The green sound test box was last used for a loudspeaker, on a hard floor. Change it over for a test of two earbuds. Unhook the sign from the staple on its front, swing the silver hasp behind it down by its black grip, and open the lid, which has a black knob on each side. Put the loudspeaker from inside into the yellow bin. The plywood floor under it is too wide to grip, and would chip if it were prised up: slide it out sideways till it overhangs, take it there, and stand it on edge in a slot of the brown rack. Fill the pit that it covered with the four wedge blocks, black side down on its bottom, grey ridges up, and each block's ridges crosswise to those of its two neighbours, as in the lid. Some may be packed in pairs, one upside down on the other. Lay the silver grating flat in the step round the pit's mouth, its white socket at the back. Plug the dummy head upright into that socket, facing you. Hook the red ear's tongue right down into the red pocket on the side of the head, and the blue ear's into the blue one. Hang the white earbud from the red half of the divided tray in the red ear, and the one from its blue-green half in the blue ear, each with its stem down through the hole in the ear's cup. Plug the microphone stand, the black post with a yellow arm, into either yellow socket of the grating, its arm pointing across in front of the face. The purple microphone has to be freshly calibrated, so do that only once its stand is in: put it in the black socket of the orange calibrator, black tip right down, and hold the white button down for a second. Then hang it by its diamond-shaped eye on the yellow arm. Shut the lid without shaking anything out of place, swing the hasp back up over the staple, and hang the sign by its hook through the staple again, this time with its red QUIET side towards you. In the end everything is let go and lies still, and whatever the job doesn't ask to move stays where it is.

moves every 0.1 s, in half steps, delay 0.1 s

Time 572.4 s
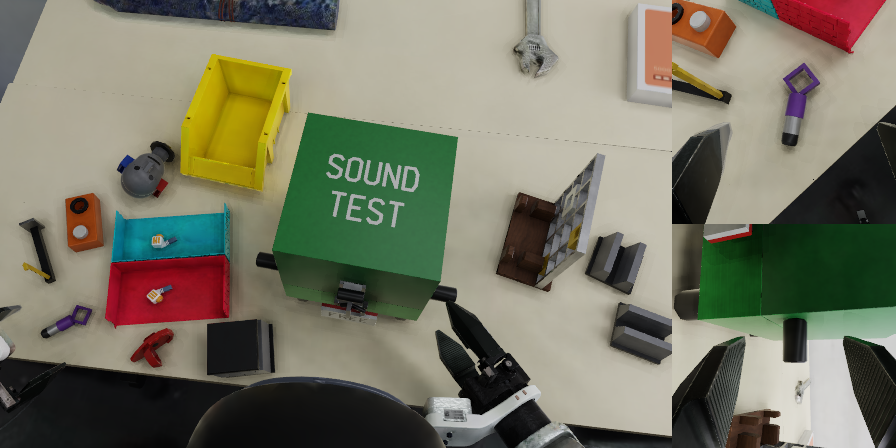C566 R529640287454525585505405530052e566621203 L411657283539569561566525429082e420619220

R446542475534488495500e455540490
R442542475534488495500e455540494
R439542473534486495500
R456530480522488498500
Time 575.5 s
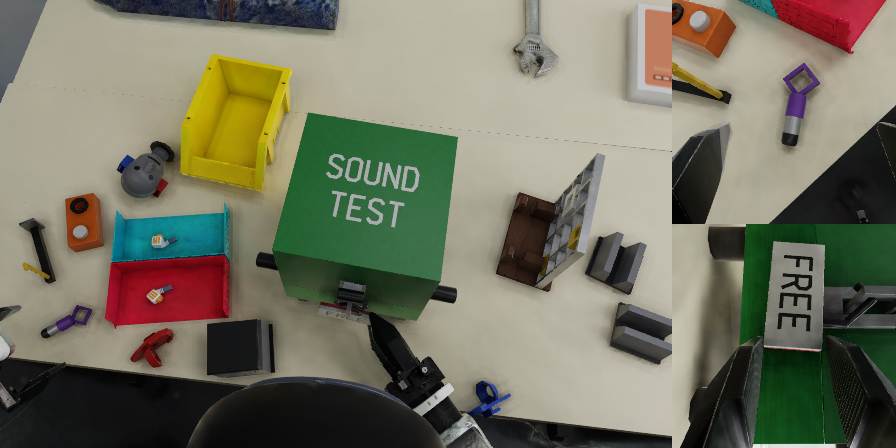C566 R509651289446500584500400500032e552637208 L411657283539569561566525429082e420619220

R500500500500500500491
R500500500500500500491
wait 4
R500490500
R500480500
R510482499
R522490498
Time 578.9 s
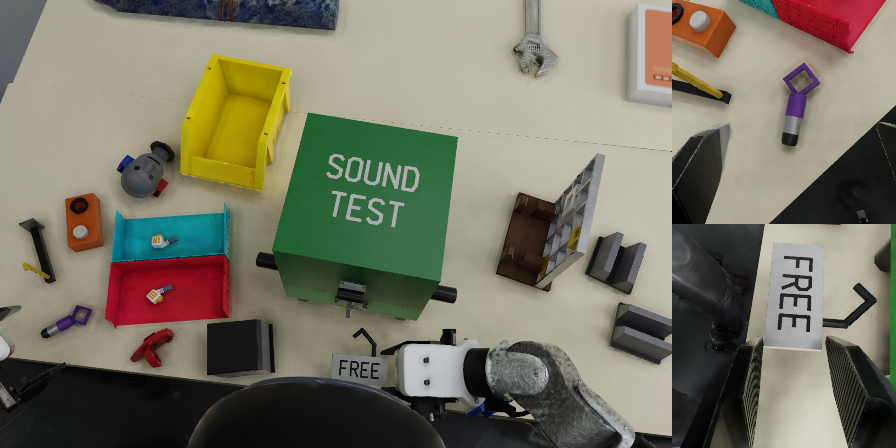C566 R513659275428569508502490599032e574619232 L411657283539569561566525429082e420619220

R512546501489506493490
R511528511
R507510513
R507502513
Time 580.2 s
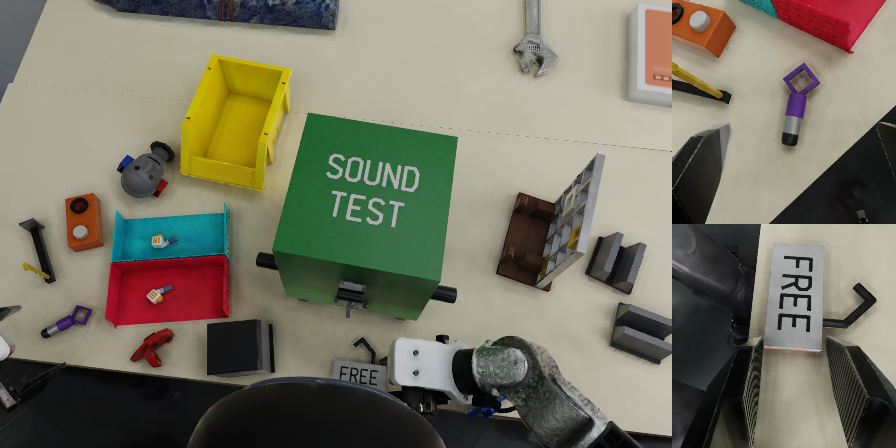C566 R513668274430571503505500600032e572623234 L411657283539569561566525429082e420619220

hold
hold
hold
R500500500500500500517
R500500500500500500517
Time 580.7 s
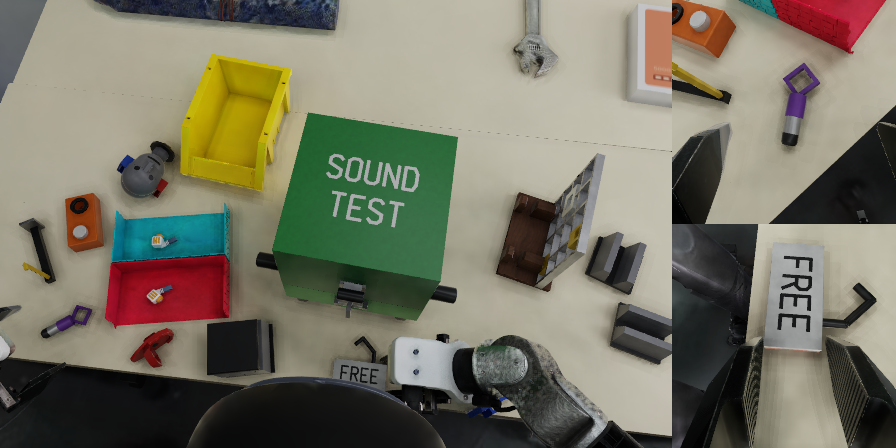C566 R513668274430572504505500600033e572623234 L411657283539569561566525429082e420619220

R500500500500500500511
hold
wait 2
R522476498
R542450496
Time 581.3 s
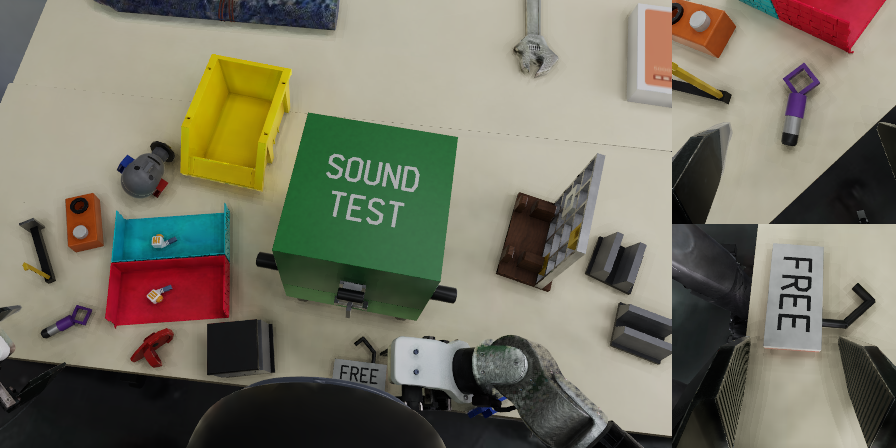C566 R514667275431572504505499600046e572622234 L411657283539569561566525429082e420619220

R531428487504482500500
R507422485510466497500
R480430482517448492500
R466442475523438488500
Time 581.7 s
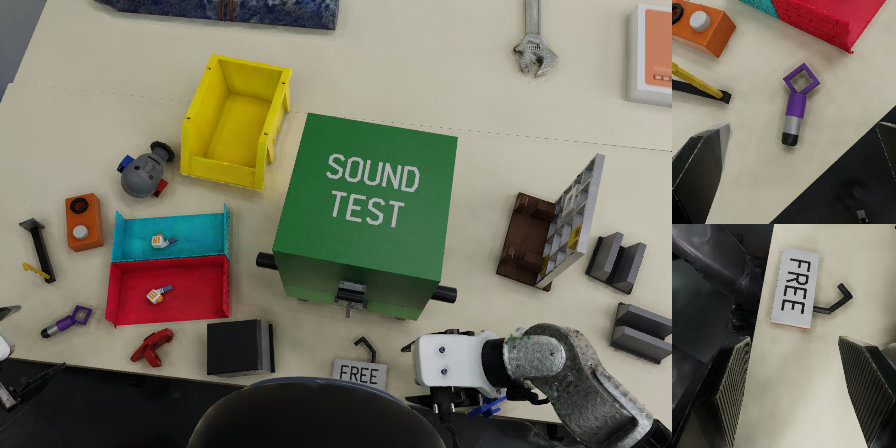C566 R519656274433574499492494600046e576614235 L411657283539569561566525429082e420619220

R461452473525434484500
R465458471524434482500
R470458483526438478500
R477456492526440476500
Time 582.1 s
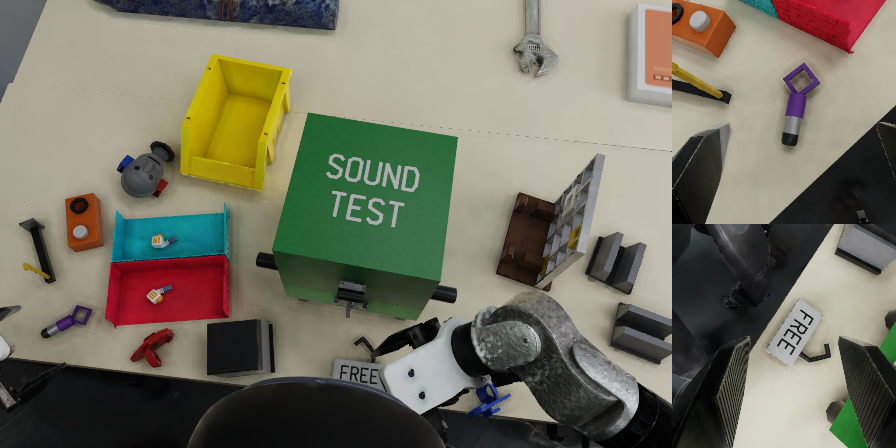C566 R511645270443581488452479585046e574611246 L411657283539569561566525429082e420619220

R481456510527444469500e465454585
R484460520529446465500e457440586
R487464531531454459500
R487468539532460457500
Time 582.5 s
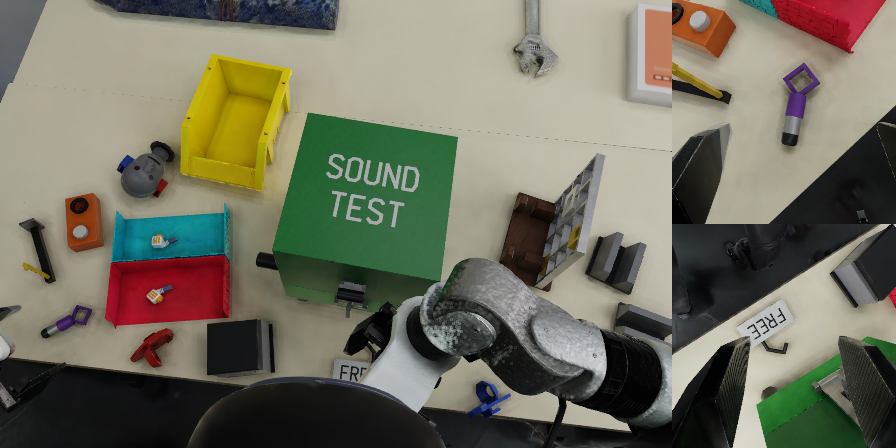C566 R506635272463592490421474555046e567602261 L411657283539569561566525429082e420619220

R491466553538466454500
R491464559542470452500
R494474551535480459500
R500484540525488468500
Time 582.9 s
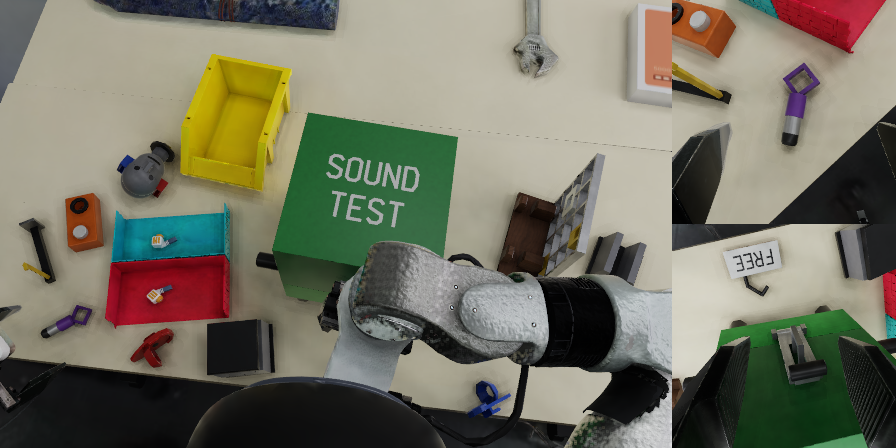C566 R503627281489599510405486527046e556588270 L411657283539569561566525429082e420619220

R501486536522492474500
R497480536524490476500
R498486526515494485500
R502496518505500493500
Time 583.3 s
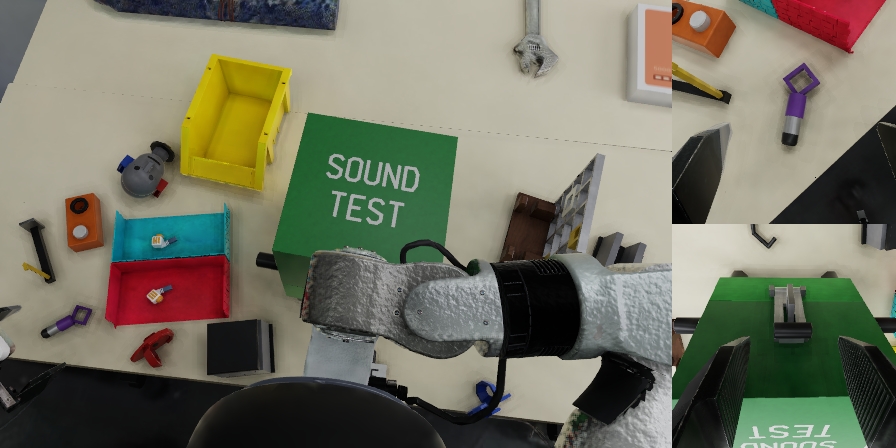C566 R502624286502597523402498518046e549579271 L411657283539569561566525429082e420619220

R503500512
R501498510
R501496508
R501496508
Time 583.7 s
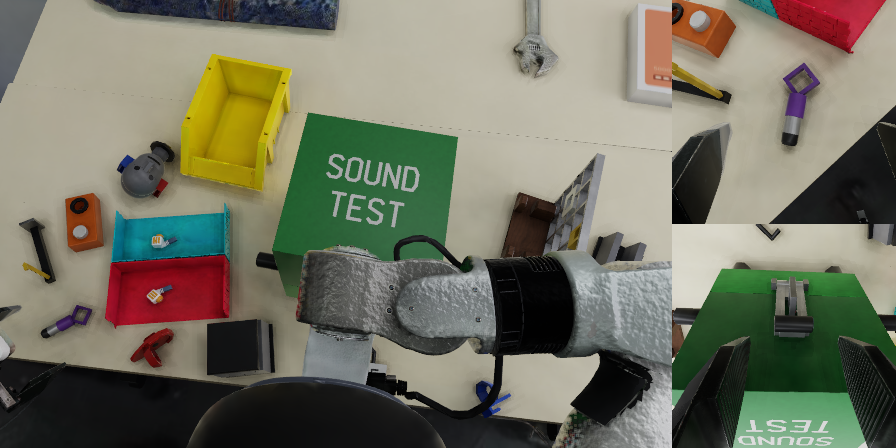C566 R503624287505597525401501516046e548578271 L411657283539569561566525429082e420619220

R501498506
R500498504
hold
hold
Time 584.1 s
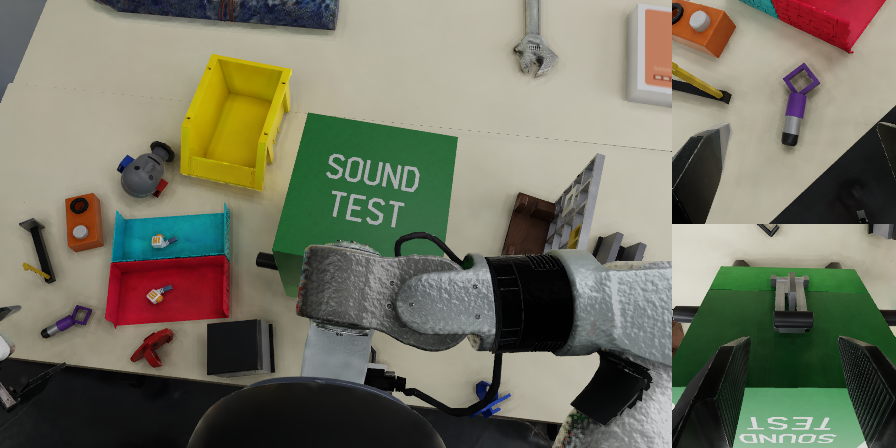C566 R503623288505597525402500518046e548578272 L411657283539569561566525429082e420619220

hold
R501514506
R501528512500502500500
R501540514
R501546514e494498503
R501538510e494488499
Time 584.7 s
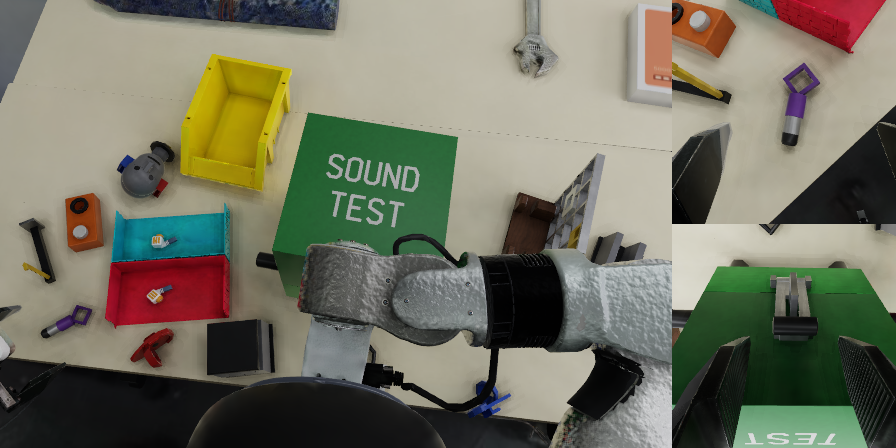C566 R503628290505597526402500518046e548579272 L411657283539569561566525429082e420619220

R503530506
R502520500
R500508500
R500504498
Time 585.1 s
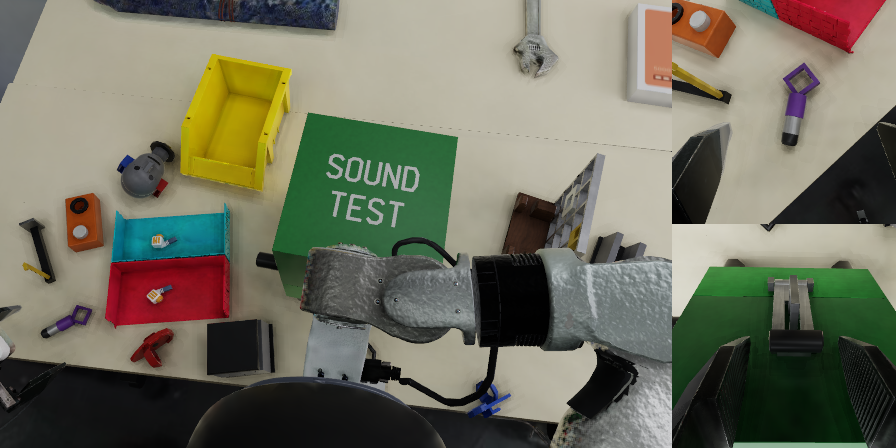C566 R503632291505596526402500518046e547578272 L411657283539569561566525429082e420619220

R500504496
R500504496
R500504496
R500504496
hold
R500502498498500500477
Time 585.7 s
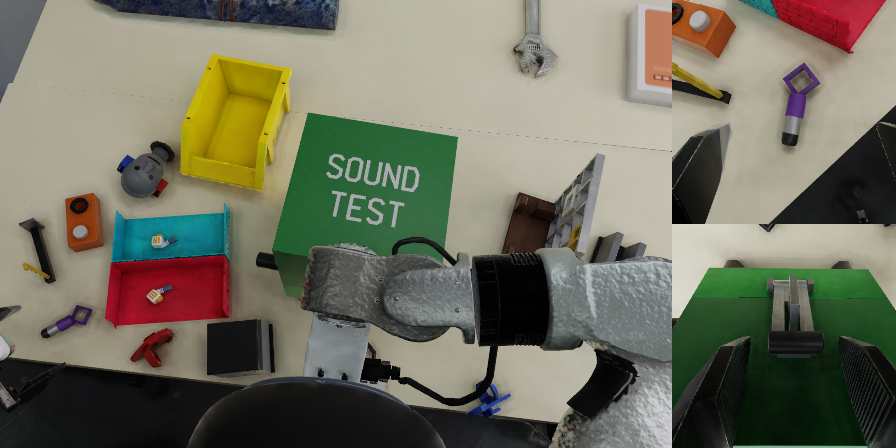C566 R503632291505596526402500519046e547578272 L411657283539569561566525429082e420619220

R500500498500500500477
R500500500500500500488
hold
hold
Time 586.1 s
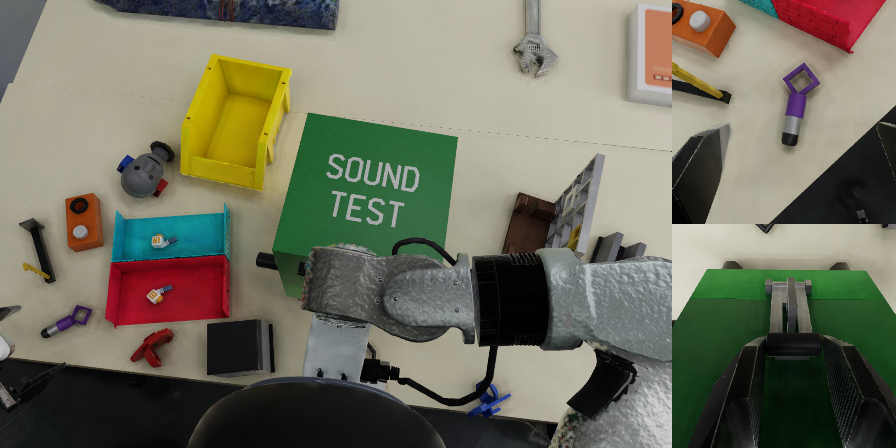C566 R503632291504596526402500519028e547578272 L411657283539569561566525429082e420619220

hold
R502500500500500498506
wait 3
R498508478492500501500
R492514457486500501500
R489526443480502504500
R489536441480500504500e488496503
R491544447480500504500e488500505
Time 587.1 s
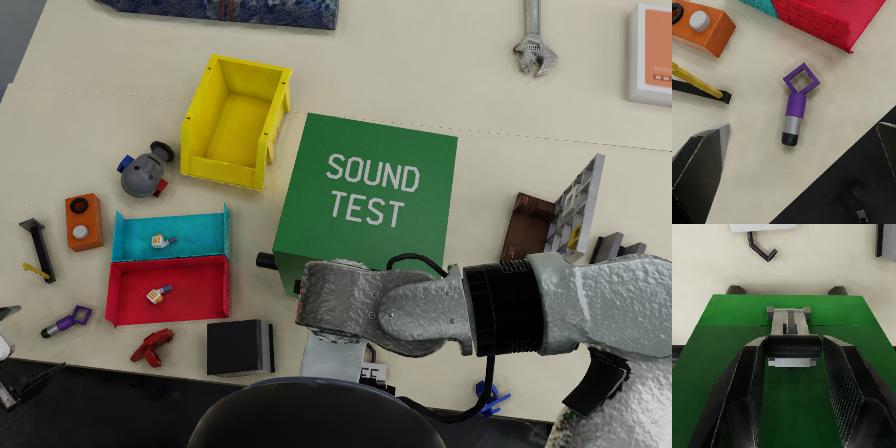C566 R502635285504598519402500519028e546579273 L411657283539569561566525429082e420619220

R494550450480500504500
R494558460480500504500
R495560466480500504500
R498540482488502503500
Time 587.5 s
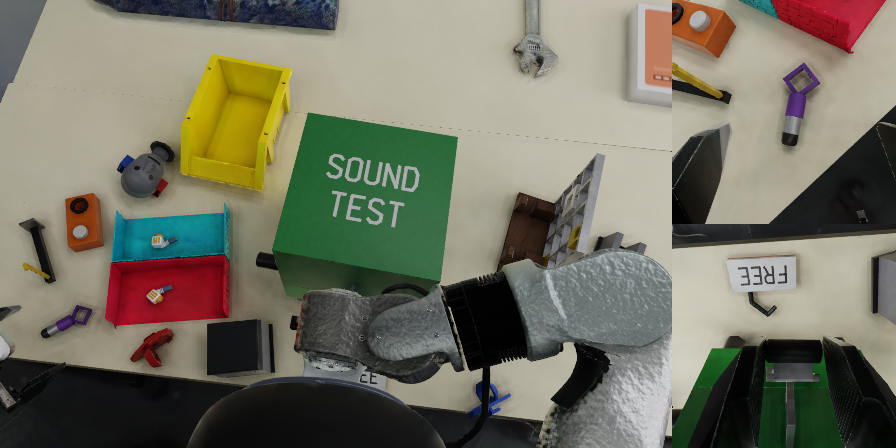C566 R500643276502600507402500518028e544581274 L411657283539569561566525429082e420619220

R501536490490500503500
R501538494490500501500
R502542496488500501500
R502528500
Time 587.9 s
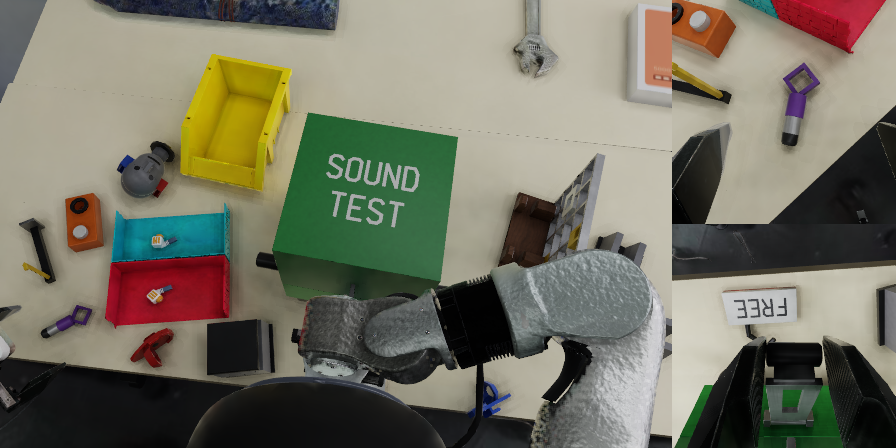C566 R499650274500600499402500518028e544586276 L411657283539569561566525429082e420619220

R502522504496500500500
R505520506496500500500
R505522506
R503520506498502500500
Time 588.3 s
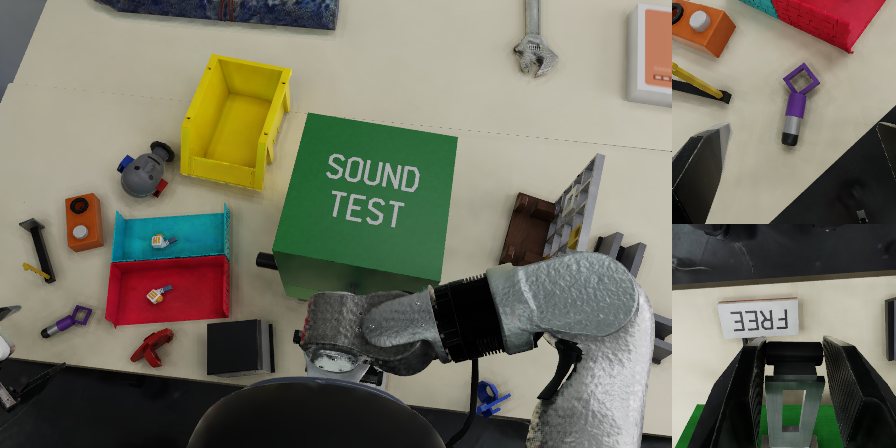C566 R499654273500600495402500518028e544589276 L411657283539569561566525429082e420619220

R505520506498502500500
R505520506496502500500
R505518506
R505512506
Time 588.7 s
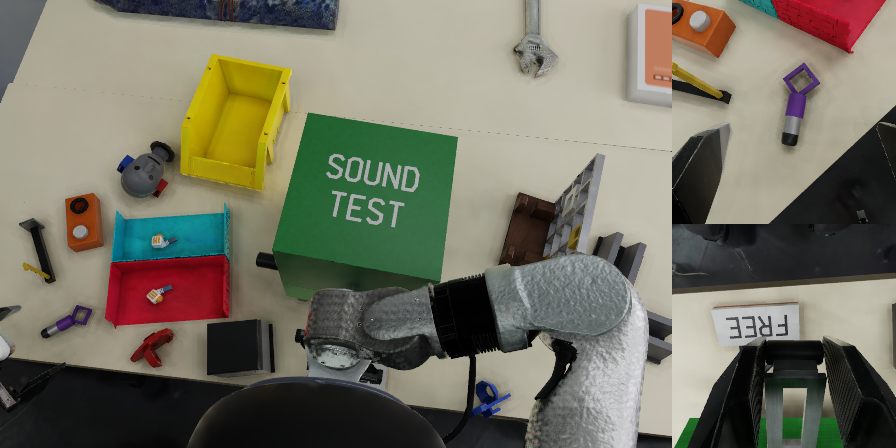C566 R499657274499600492402500519028e544591276 L411657283539569561566525429082e420619220

R504506504
R504504504
R502504504
R504504504
R504502504
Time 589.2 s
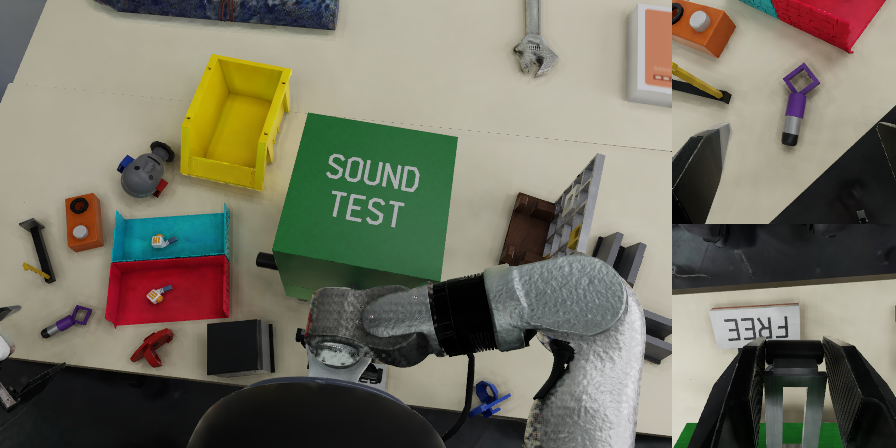C566 R500658274499600492402500519028e544592276 L411657283539569561566525429082e420619220

hold
hold
R502500502500500500514 L537470507516518503460
R502500502500500500513 L573440514532534503460
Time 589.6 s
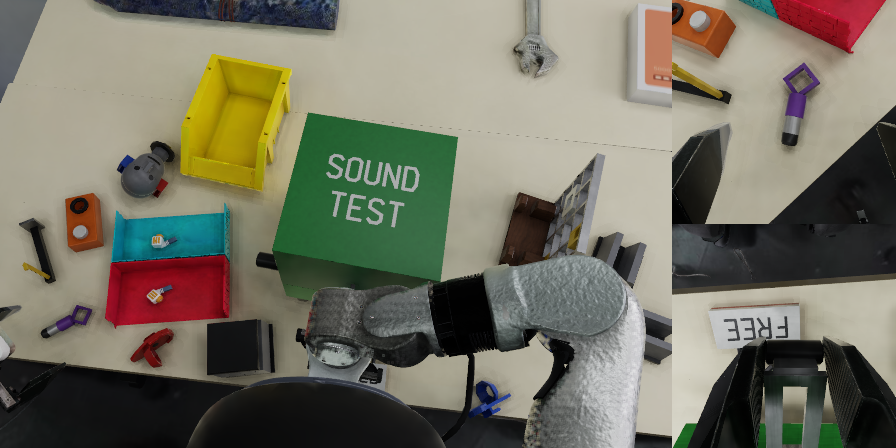C566 R500658274499600492402501518030e544592276 L412657283540569561565525428075e421619220

R500470502500500502508 L604424521547546508474
R494438503 L614426522551548510493
R499398508503496506500 L620438518553548513500
R505378510503494506500 L622448513554548515500
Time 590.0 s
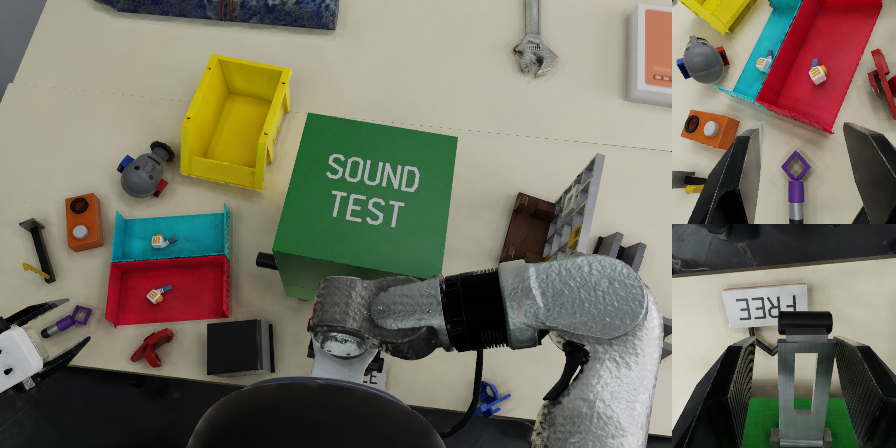C566 R502652277500600494402501520040e546588275 L428646286553555565545547424042e423621217

R517372515507492509500 L626462515554546517500
R527374516509488509500 L628472519554544517500
R542378520513488509500 L627484525554542521500
R535378533520490516500 L627494531556540523500
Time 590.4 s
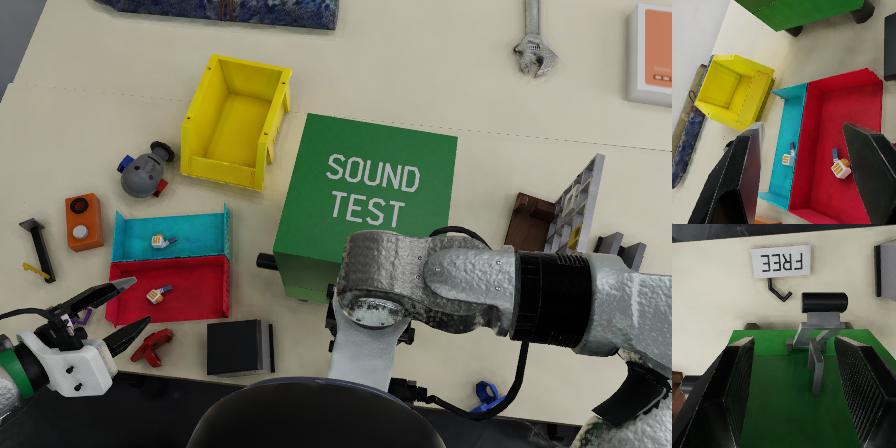C566 R507631281497600501402497518042e554578268 L449640290565539565520574436042e427627218

R548396548524494518500e541470446 L628506535554538525500
R557412559526494520500e536480451 L630512535552536525500
R577452572522496516500 L586512519532524519500
R587484577517498515500 L544510502513514511500
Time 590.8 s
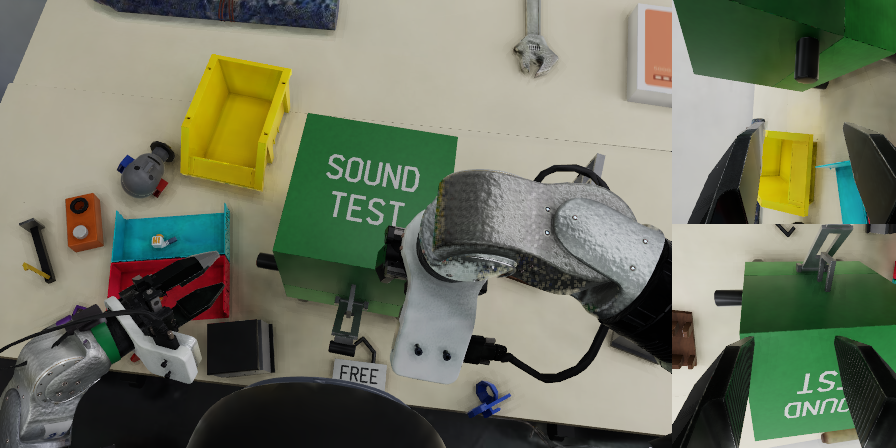C566 R517613291488598515402485516042e562574259 L469640297573527562498592462042e432636227

R597508580517500511500 L516506495502506504500
R601514577519502510500 L514498495
R602522569519504508500 L512496497
R606528561517508507500e501522510 L512496497
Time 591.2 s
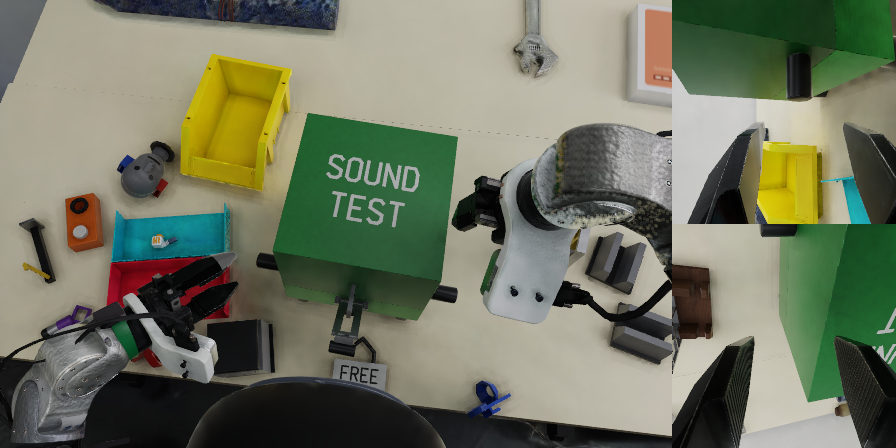C566 R536616304484596524404479517042e566579258 L471641298574528561494593464042e434637229

R609534549512512503500e497522516 L508498497
R612542538506518501500 L506498499
R572530522502512502500
R531504509504504504500
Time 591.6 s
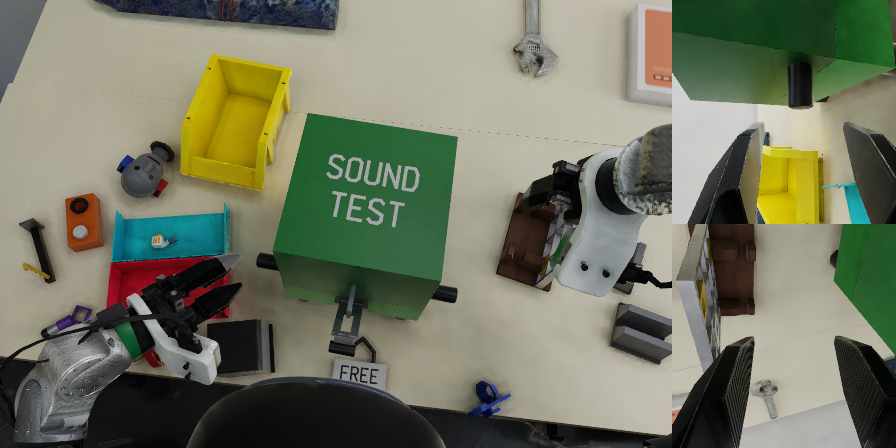C566 R554623312486594530405478524042e566583260 L472641297575528560494593465042e434637229

R502492502
R492494503
R492496503
R490496503
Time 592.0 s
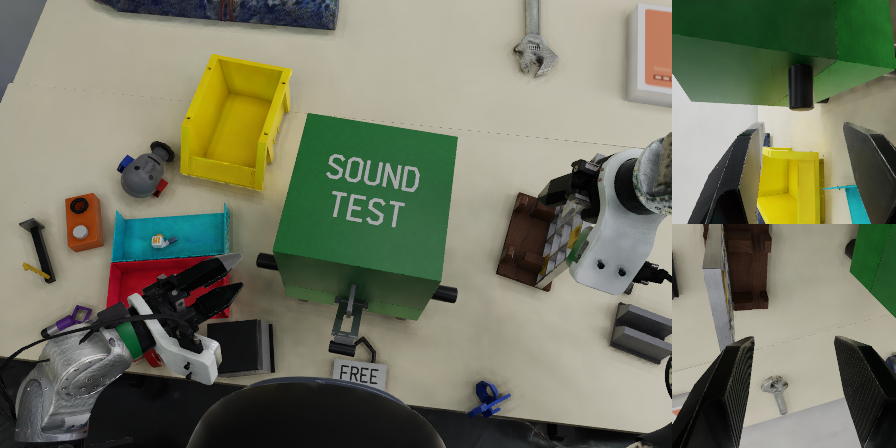C566 R559624313486594531406478526042e565584261 L473641297575528560494593465042e434637229

R492496501
R494498501
R494498501
hold
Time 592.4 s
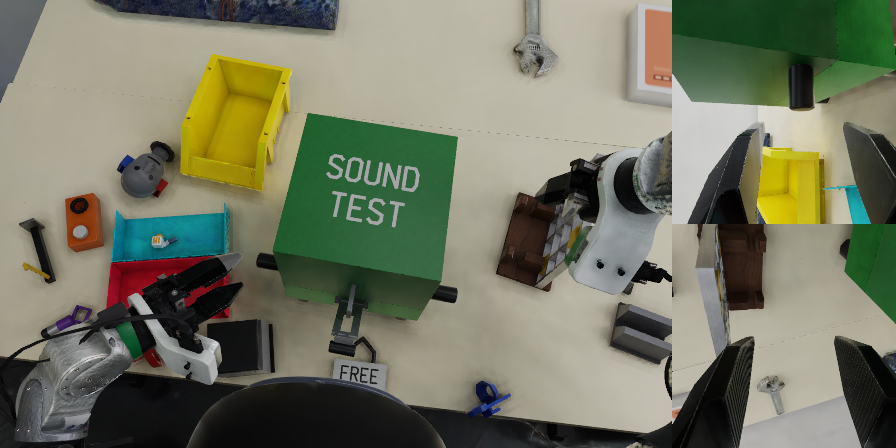C566 R558623313485594531406477525042e565584262 L473641297575528560494593465042e434637229

hold
hold
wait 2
L517504507502502500500
L533510513
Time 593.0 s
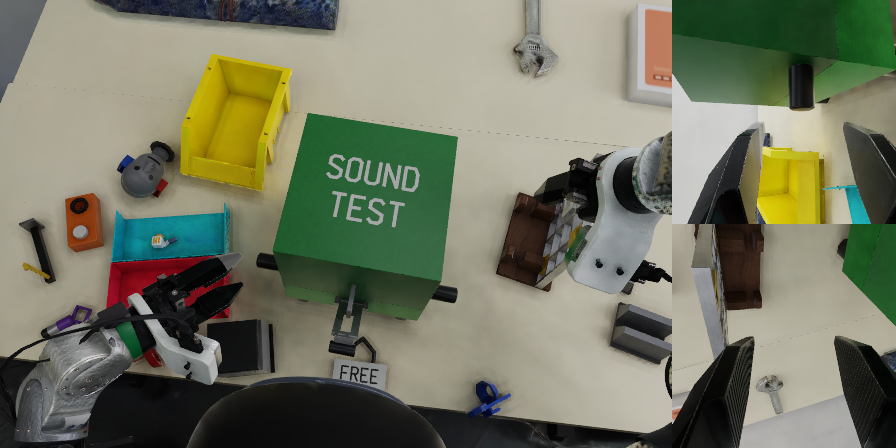C566 R557623313484594532406476525042e565584261 L473641297575527560494594465042e435638230

L542514520
L538516523
L528514520
L519514514
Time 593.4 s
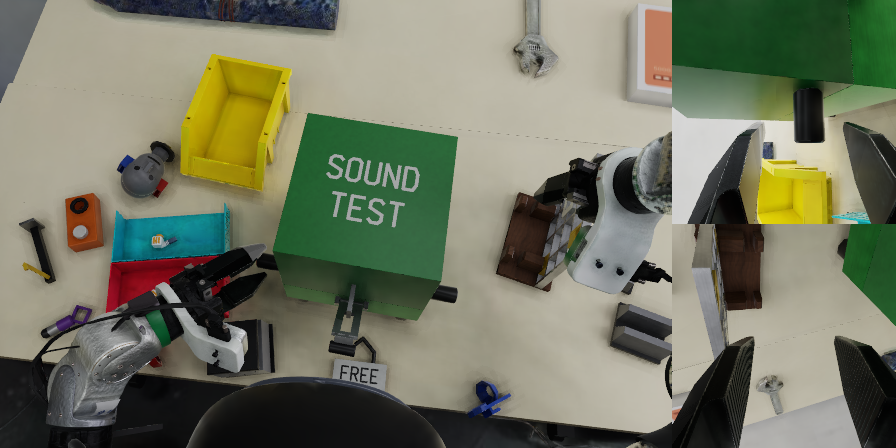C566 R558623313484594532406476525042e565584261 L480642301576526560494594467042e438640233

L511510507
L504506504
hold
hold
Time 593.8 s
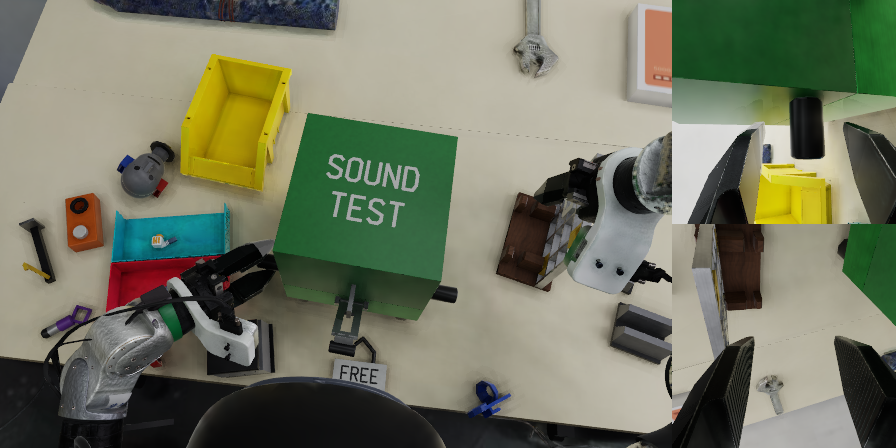C566 R558623313484594532406476525042e565584261 L481643302576527560493594466042e439641235

L502502500500500500470
L502500500502500500470
L502500500500500500483
L500502498500502500494
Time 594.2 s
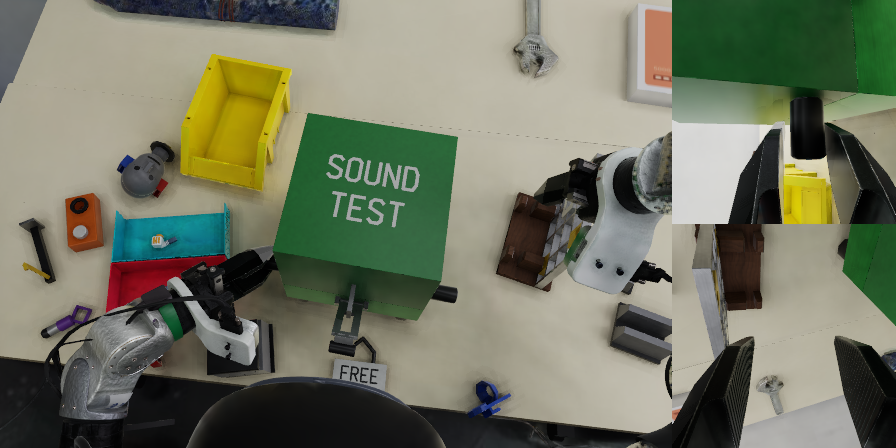C566 R558623313484594532406476525042e565584261 L481643303576526560494594466018e440641235

L500502498500500500494
L500502498500500500494
L500502500500500500504
hold
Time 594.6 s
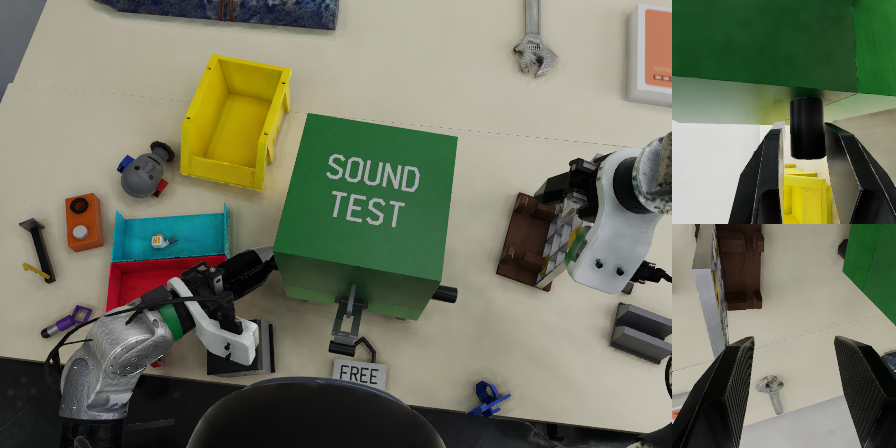C566 R558623313485594532406476525042e565584261 L481643303576526560494594467018e439641235

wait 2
L500474502
L503446506
L504420518
L506402528508500495500
L507404538508500495500
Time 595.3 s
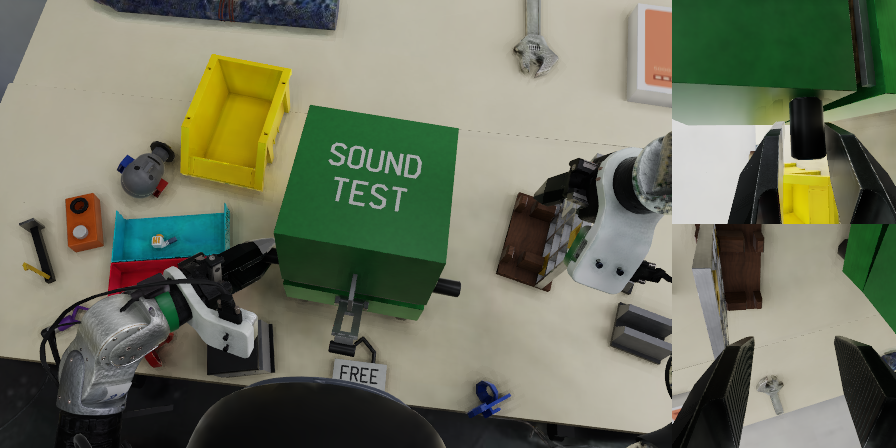C566 R558623313485594532406476525042e565584261 L482637304575531558491592463019e439640239

L508412543505498493500
L510422549503498494500
L511432553
L511438561
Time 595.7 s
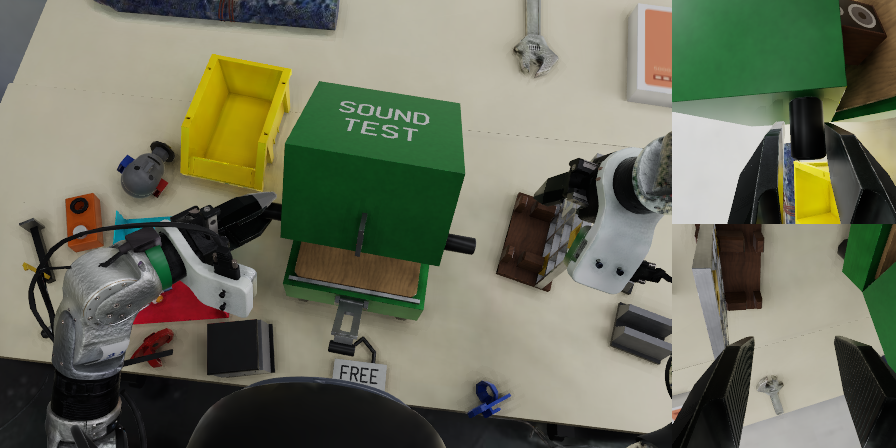C566 R558623313484594532406476525042e565584261 L483623312575529560491594466019e438637251

L512444563
L512454569
L512460571
L515466575
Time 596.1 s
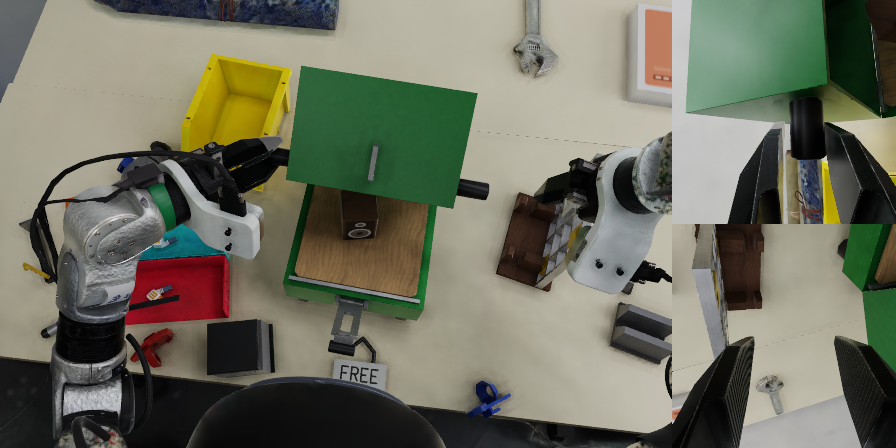C566 R558623313484594532406476525042e565584261 L485614323575528560492594466019e440631263

L513474577
L509484551
L508492547
L508496547
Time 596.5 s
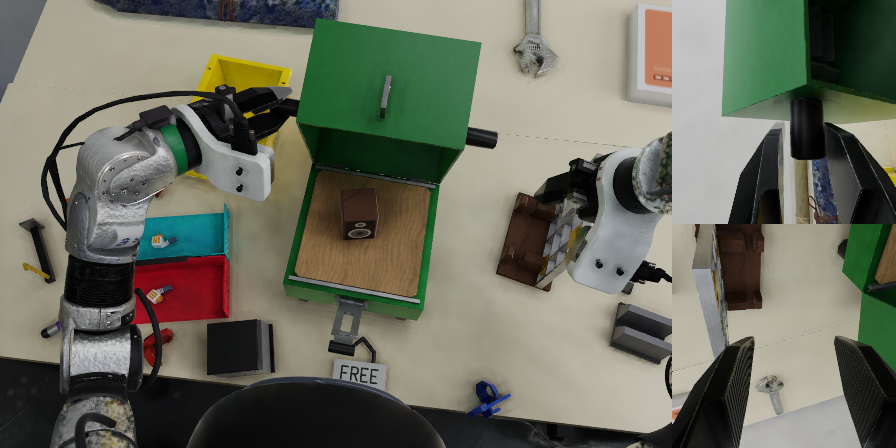C566 R558623313485594532406476525042e565584261 L487611334575527560493594466019e443623272

L509498551
L505500532
L504502526
L504502526
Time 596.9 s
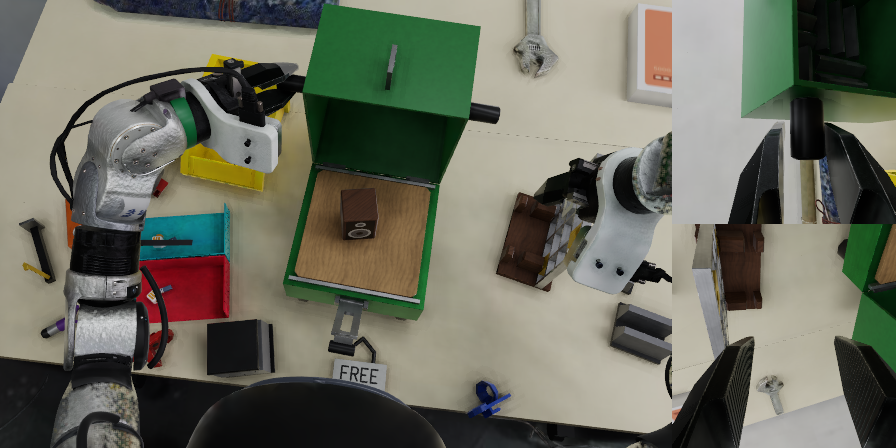C566 R558623313484594532406476525042e565584261 L489610341576526560494594466019e445619276

L504504526
L504504522
L502502520
L504504518
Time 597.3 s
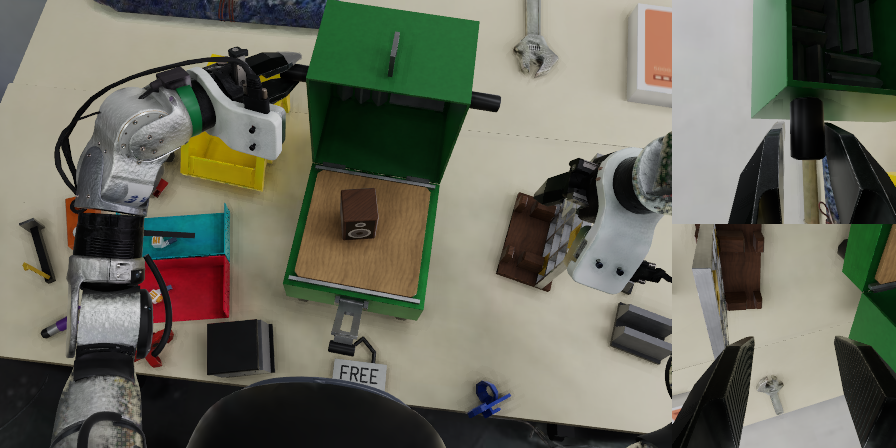C566 R558623313485594532406476525042e565584261 L489611345576526560494594467018e447616279

L504504518
L502502518
L501502512
L501500506
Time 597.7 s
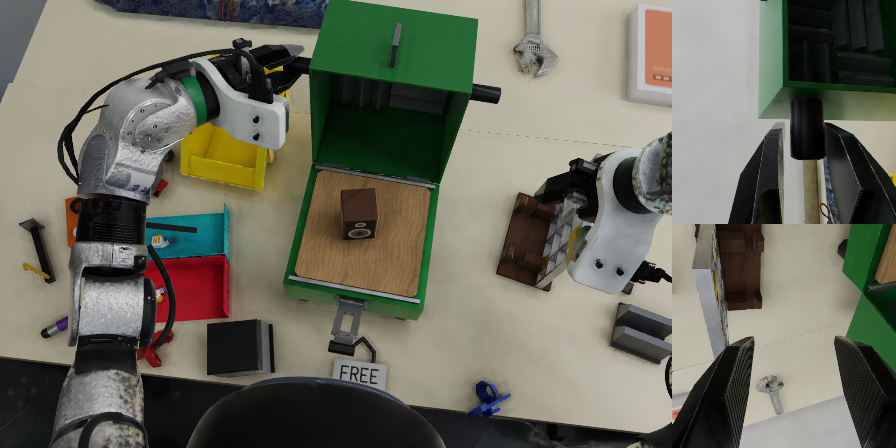C566 R558623313485594532406476525042e565584261 L490611348576526560494594467018e448613280

hold
hold
hold
L500500502500500500540
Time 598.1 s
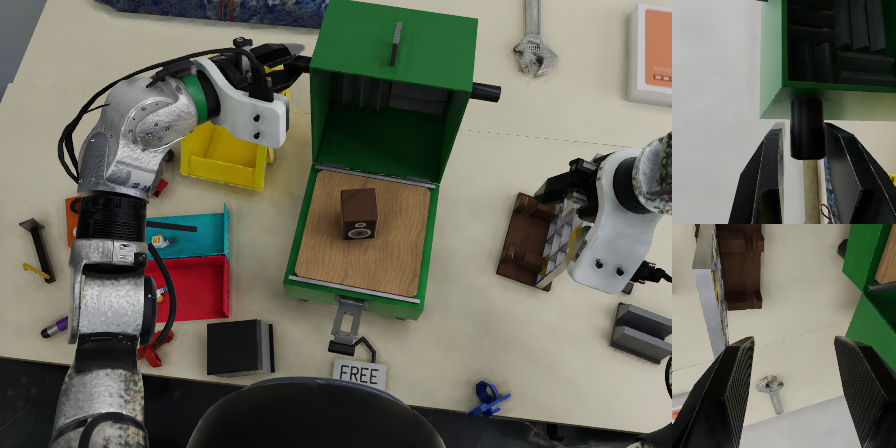C566 R558623313485594532406476525042e565584261 L490611348576526560494594467018e448612281

L500498502500500500540
L500490502504500498529
L502486500504500496510
L502486500
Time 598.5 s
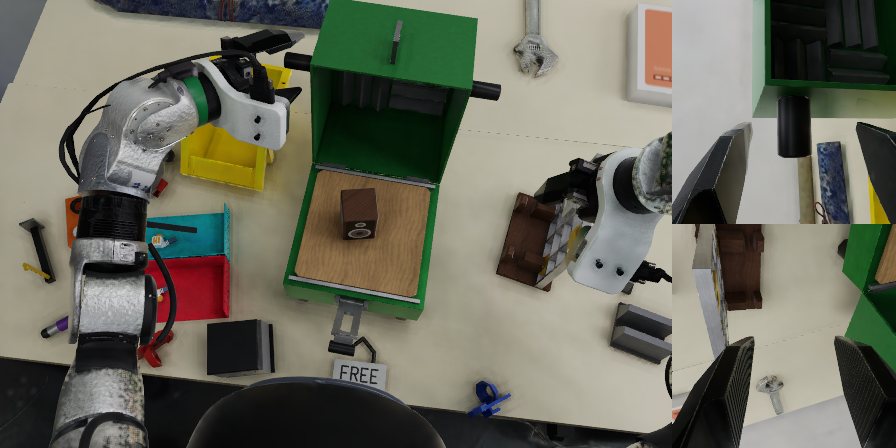C566 R558623313485594532406476525042e565584261 L490613348575528560492593465058e449612281

L500488500
L498494502
L500496500
L477488484
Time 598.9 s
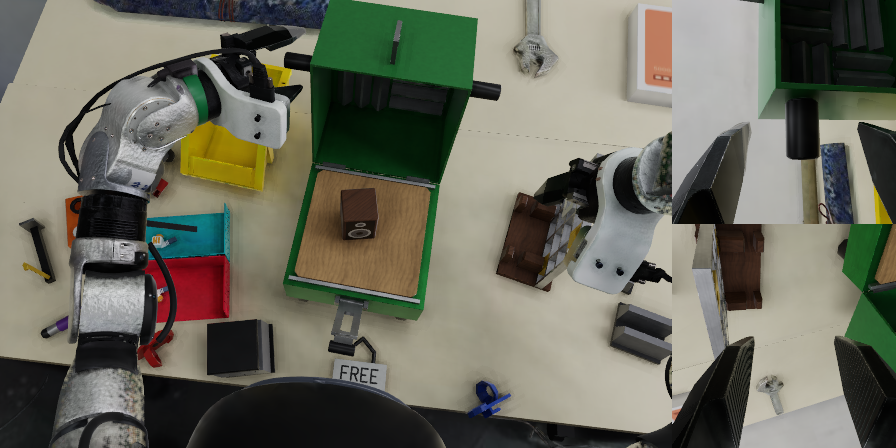C566 R558623313485594532406476525042e565584261 L490612348575527560493594466059e448612280

L455478466
L453482450486502497500
L465488445471504493500
L487510445453504488500
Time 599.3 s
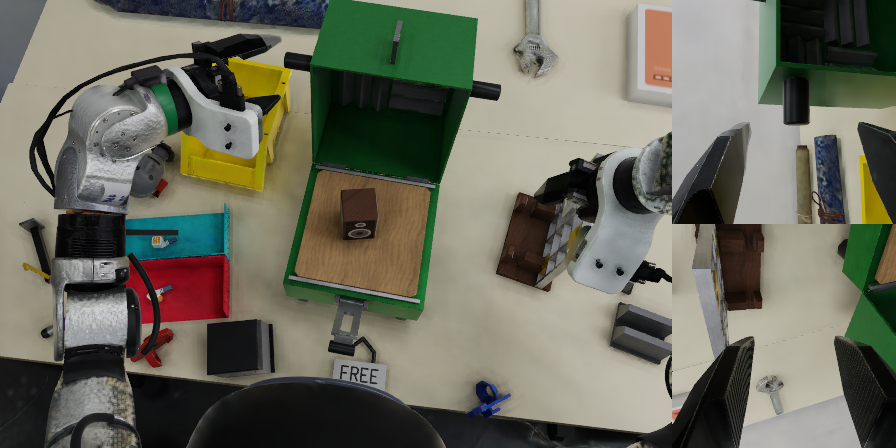C566 R558623313485594532406476525042e565584261 L484610342576530558494592461059e444615277

L497528448438502485500
L508542449430502484500
L512548451428500484500
L520552450427500486500
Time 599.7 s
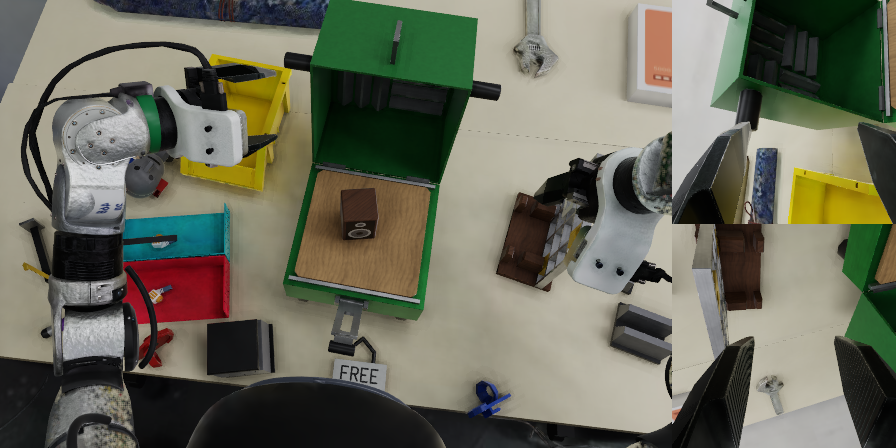C566 R558623313485594532406476525042e565584261 L483614333580541544500573431059e443619275

L527552447427500488500
L537556441425500491500e493506493
L543558436425500493500e491504491
L554558431425502493500
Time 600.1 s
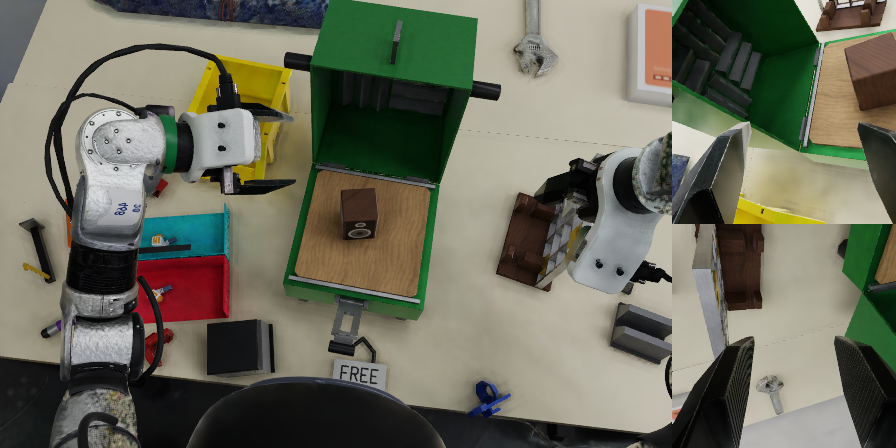C566 R558623313485594532406476525042e565584261 L489621324584549525505538407059e444622274

L564556428425502493500
L542540452449500496500
L514524477474500502500
L499512494492498503500e492496499
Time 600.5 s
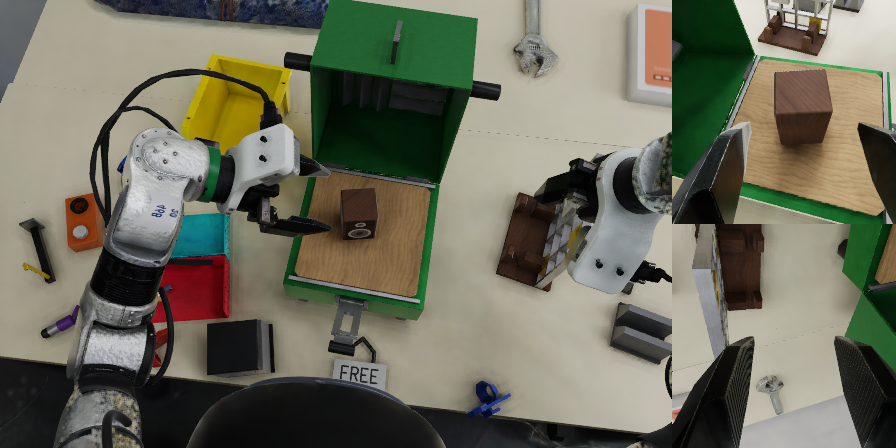C566 R558623313485594532406476525042e565584261 L498627314586550506505502400059e445623274

L498510498
L498508500
L500506500
L496506502
